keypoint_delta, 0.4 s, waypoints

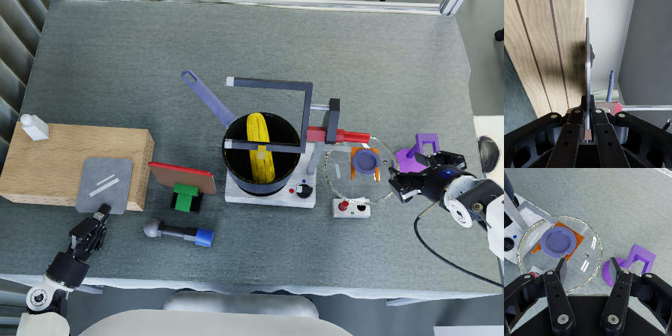R 313 807 313, -23 76 61, 88 -11 47, 59. L -324 908 245, 44 0 90, 0 -100 -1, 5. Camera 988, 0 93 36, 100 0 0

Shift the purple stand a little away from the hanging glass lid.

R553503539538498538566514469 L500500500500505500500495500
